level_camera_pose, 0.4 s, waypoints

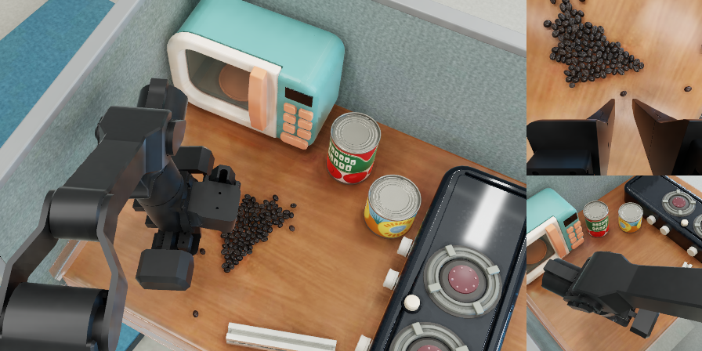R -91 824 393, 20 98 -3, -13 0 -99, 20. Camera 853, 0 86 51, 100 0 0
R477706348520598497487500401020

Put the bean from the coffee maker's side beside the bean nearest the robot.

R480709348520598498487500401021
